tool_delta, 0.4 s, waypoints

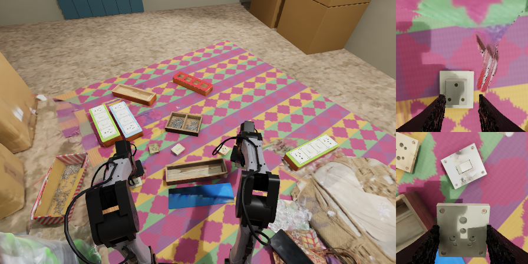R 206 778 483, 9 97 23, 94 -1 -35, 51. L -294 813 435, -14 94 32, 90 -1 43, 38. Camera 881, 0 76 65, 100 0 0

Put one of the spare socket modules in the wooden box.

R493446479510513469496 L500500500500500500501
